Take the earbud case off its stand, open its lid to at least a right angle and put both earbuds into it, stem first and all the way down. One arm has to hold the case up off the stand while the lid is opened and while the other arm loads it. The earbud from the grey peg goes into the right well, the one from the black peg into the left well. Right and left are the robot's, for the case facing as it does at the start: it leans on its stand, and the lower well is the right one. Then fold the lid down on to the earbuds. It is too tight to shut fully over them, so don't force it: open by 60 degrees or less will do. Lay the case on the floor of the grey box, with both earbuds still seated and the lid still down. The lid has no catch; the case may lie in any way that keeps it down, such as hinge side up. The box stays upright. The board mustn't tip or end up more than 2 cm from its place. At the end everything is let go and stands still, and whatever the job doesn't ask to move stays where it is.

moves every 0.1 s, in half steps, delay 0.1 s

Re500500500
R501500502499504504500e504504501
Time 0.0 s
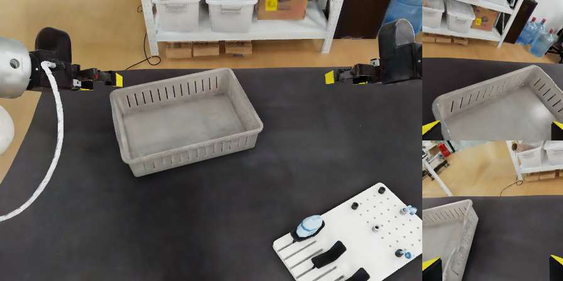C549 R569624399446565554584535541086e644529275 L443625398550564558586461468085e361545267

R501498502497508511500e509508502
R502502501495510518500e513512503
R503498503496514522500e516514504
R502490508495518526500e520518505
R502496501492520531500e524522504
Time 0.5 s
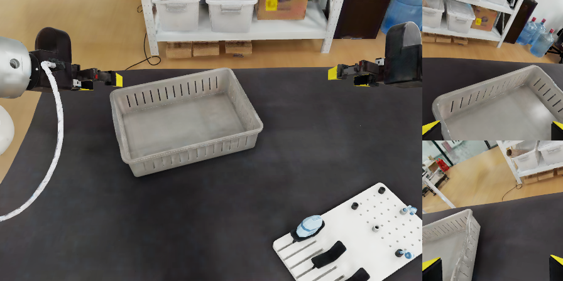C549 R570623400443559558582548531085e646532276 L443625398550564558586461468085e361545267

R506498500489522534500e528524505
R506492500490524538500e530526502
R510492499488528541500e534528501
R512490497485530543500e535530501
R511496489482530542500e537532498
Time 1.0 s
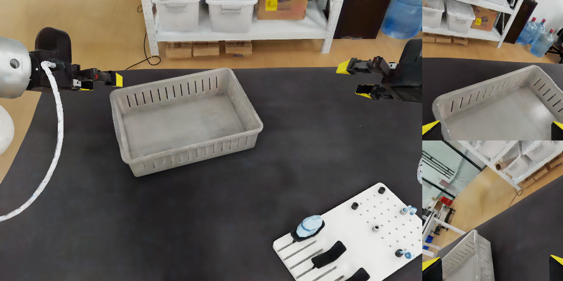C549 R573624399441547565567574507085e653537276 L443625398550564558586461468085e361545267

R515496486483532544500e538532496
R510502475481532543500e538532494
R508492477477532546500e537532492
R502492470479528543500e538530488
R502500460476528542500e539532483
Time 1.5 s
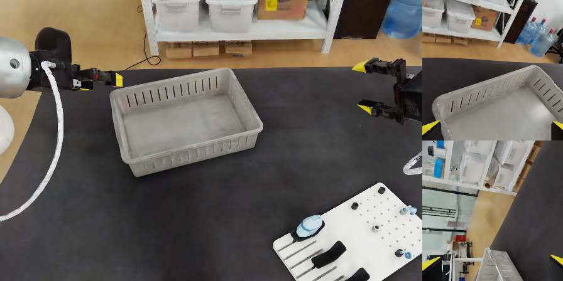C549 R577624394445538574532592476085e661544274 L443625398550564558586461468085e361545267

R500488463476528542500e536528482
R499478467478526539500e534526480
R496476464477524537500e534526478
R497474466478522535500e532524479
R501468473482520532500e528522480
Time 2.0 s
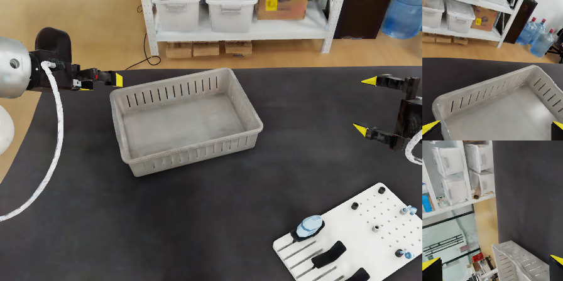C549 R576624382450538577493587452085e669551270 L443625398550564558586461468085e361545267

R494474469483514529500e524518481
R487478466484510525500e520514482
R495480474488510518500e517512485
R500480485493508512500e511508489
R488488487496500507500e508504492
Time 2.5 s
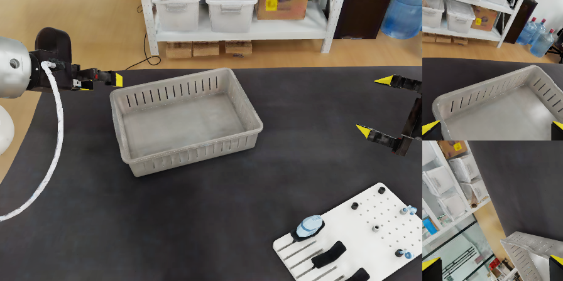C549 R575619375451539578469576443085e674555267 L443625398550564558586461468085e361545267

R494496491e506502492
R510496508
R510498508
R505498503
hold
